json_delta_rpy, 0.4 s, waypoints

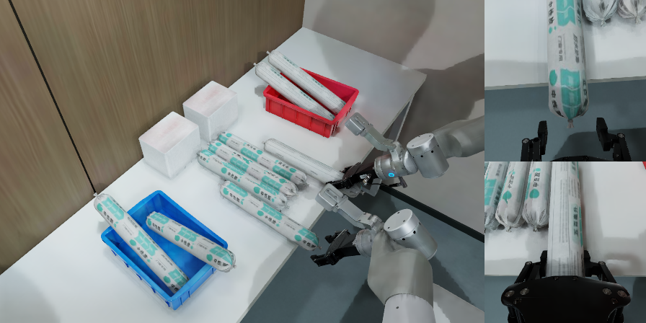R 502 -77 37, 69 13 -71, 4 -99 -14, 43. L 420 113 27, 59 1 -81, 2 -100 0, 57. Camera 243 628 919, 42 -51 -75, -78 -63 -1

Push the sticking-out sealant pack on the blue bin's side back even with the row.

{"right": {"position": {"x": 0.0, "y": 0.0, "z": -0.1}, "grip": 0.00}, "left": {"position": {"x": -8.7, "y": 0.7, "z": -15.4}, "rotation": {"roll": -0.1, "pitch": 0.7, "yaw": -0.1}, "grip": 0.00}}
